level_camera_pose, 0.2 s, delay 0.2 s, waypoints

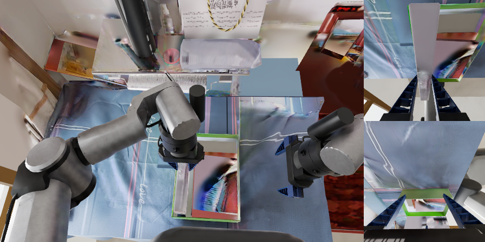R 214 781 170, -25 97 3, -8 1 -100, 100. L -60 783 185, -2 98 -21, 100 1 -7, 32. Camera 935, -8 92 39, 100 8 0
R553695292475597503492501400100 L485696296498598479600501493032

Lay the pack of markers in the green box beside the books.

R553695292476597502493500400101 L486698296498598479600500493000
